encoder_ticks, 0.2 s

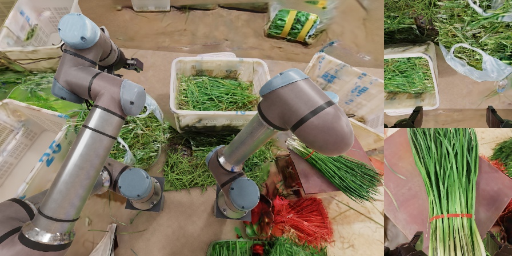R joints 33 -71 119 -145 -109 -110, 333 -626 432, -20 -27 -94, -80 60 0, 88. L joints 73 -126 111 -103 -82 -14, 375 276 820, 49 0 -87, 0 100 0, 87. Camera -140 -5 1378, 46 2 -89, 9 -100 2
2426,1245,3403,394,807,796,88,2878,610,3315,877,1120,1886,87

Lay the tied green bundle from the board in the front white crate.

2424,1254,3406,381,806,790,88,2878,610,3315,877,1120,1886,87
